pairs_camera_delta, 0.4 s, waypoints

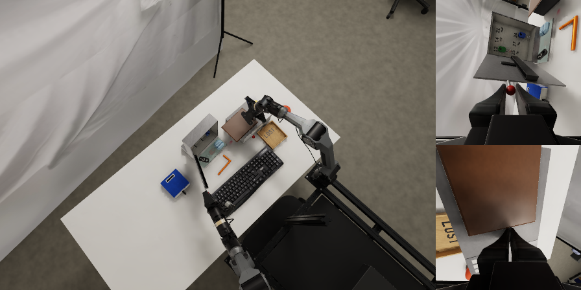R 180 -177 1431, -17 5 98, -60 -80 -7, 0. L -51 227 1216, -46 -78 43, 27 34 90, 17. Camera 1434, -1 -28 -96

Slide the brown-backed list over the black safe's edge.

R: position x=-7 y=+18 z=+4 rotation rx=-2.1 ry=+1.4 rz=-0.4 | L: position x=-7 y=+0 z=-3 rotation rx=+0.8 ry=-0.1 rz=-0.9 grip=+25
